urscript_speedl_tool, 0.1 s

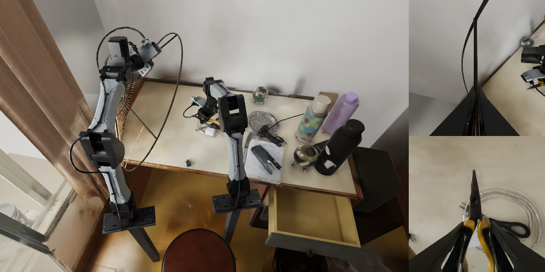R 4 905 842, -25 97 7, 60 10 79, 45. L -210 533 848, 43 26 86, 62 61 -50, 6. Camera 969, 0 78 63, 100 0 0

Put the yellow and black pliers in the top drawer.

speedl(in_tool([-0.066, -0.005, -0.057, -0.04, 0.00, 0.25]), a=5) # right
rq_move(255) # right
speedl(in_tool([0.000, 0.000, 0.000, 0.00, 0.00, 0.00]), a=5) # left
rq_move(255) # left
